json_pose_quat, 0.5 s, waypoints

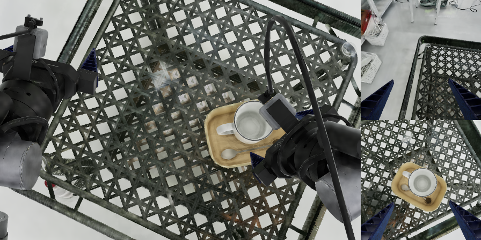R 328 -169 154, 34 34 -88, 73 -69 1, 103. L 442 211 207, 81 -14 -57, -16 -99 2, 103. Camera 166 -16 1118, 18 2 -98, 9 -100 0
{"right": {"position": [0.328, -0.169, 0.154], "rotation": [0.095, -0.889, -0.384, -0.230], "gripper": 0.103}, "left": {"position": [0.442, 0.211, 0.207], "rotation": [0.044, 0.884, -0.067, 0.461], "gripper": 0.103}}

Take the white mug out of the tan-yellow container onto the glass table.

{"right": {"position": [0.352, -0.149, 0.093], "rotation": [0.094, -0.882, -0.414, -0.203]}}
